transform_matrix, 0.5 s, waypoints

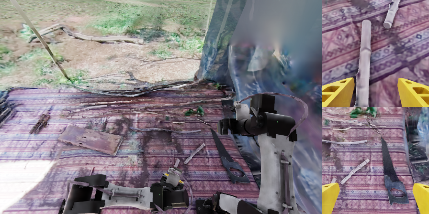R 274 -376 308, 49 1 -87, 1 -100 0, 94. L 119 -126 43, 62 -33 -71, -43 -90 5, 53. Camera -50 -60 838, 64 1 -77, 1 -100 0
right matrix: 0.872 0.005 0.490 0.274 0.003 -1.000 0.006 -0.376 0.490 -0.003 -0.872 0.308; gripper: 0.094
left matrix: 0.661 -0.428 0.617 0.119 -0.275 -0.903 -0.331 -0.126 0.698 0.049 -0.714 0.043; gripper: 0.053

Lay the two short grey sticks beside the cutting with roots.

left matrix: 0.671 -0.438 0.598 0.122 -0.339 -0.899 -0.277 -0.112 0.659 -0.017 -0.752 0.011; gripper: 0.052
